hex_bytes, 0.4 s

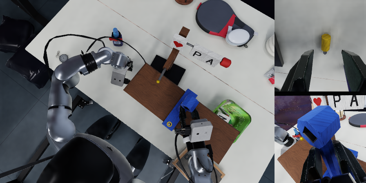R 145 562 85, -12 17 98, 99 0 13, 20. L -51 781 292, 8 96 26, -95 -1 30, 38. Camera 833, 0 98 22, 100 0 0

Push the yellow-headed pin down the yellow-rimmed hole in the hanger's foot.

7FC802800800800800FFF7F77FC89F81B80E800857
